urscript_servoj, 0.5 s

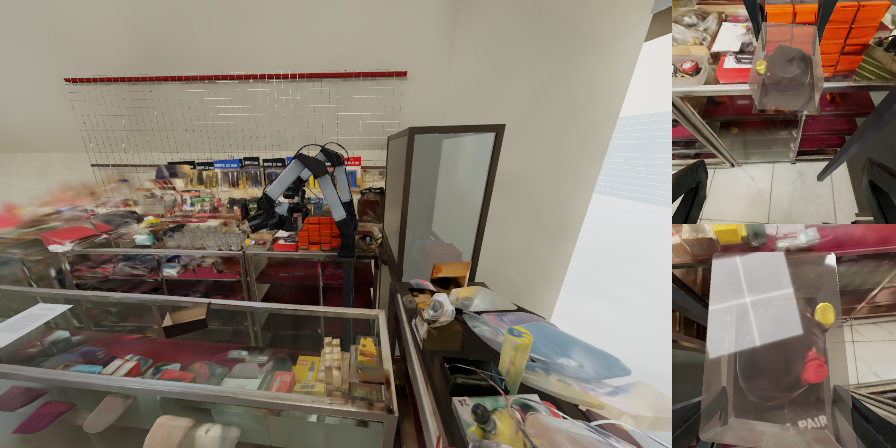R joints -5 103 61 -50 -37 -92, 301 -84 283, 2 60 -80, 100 -6 -2, 67. L joints 14 113 67 -65 57 113, 306 88 311, 2 -86 -51, -100 -2 0, 98. Camera -60 1127 671, 11 -94 -31, -99 -11 -1
servoj([-0.0831, 1.8012, 1.0600, -0.8704, -0.6459, -1.5997]) # right
rq_move(80) # right
servoj([0.2384, 1.9645, 1.1773, -1.1307, 0.9994, 1.9751]) # left
rq_move(1) # left

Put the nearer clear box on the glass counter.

servoj([-0.0769, 1.8077, 1.0741, -0.8745, -0.6889, -1.6143]) # right
rq_move(96) # right
servoj([0.2377, 1.9858, 1.1911, -1.1358, 0.9994, 1.9782]) # left
rq_move(0) # left
